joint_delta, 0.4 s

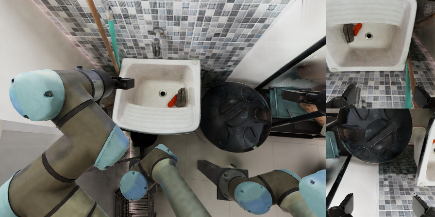R joints -71 -54 -114 -78 81 18, 372 -296 408, 45 0 -89, -1 100 -1, 88. L joints -44 -54 -110 -86 69 43, 375 300 421, 47 -1 -88, 0 100 -1, 88. Camera 176 102 909, 22 6 -97, 8 -100 -4

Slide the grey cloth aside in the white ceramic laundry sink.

L469453489546517483500
